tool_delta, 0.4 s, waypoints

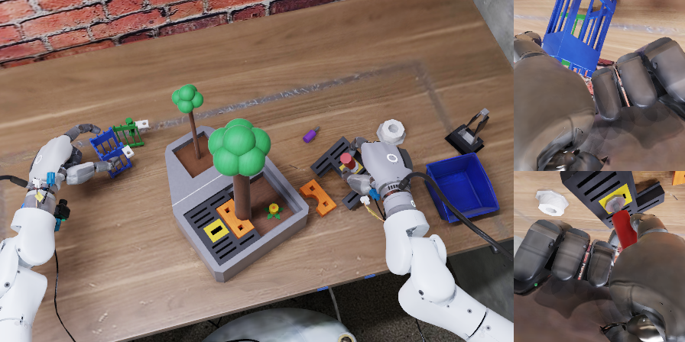R 191 1023 541, -28 89 37, -41 24 -88, 18, tips -54 -152 228, -54 -181 230, -26 -148 133, -5 -150 127, 11 -158 120. L -324 1027 576, 54 74 40, -58 -1 81, 73, tips -83 127 218, -83 213 217, -34 149 119, -15 153 120, 4 157 115. Camera 1112, 0 89 46, 100 0 0

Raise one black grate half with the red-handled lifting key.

R506489497501500500482t500501500i500501500 L500500500500500500501t500500500i500499500
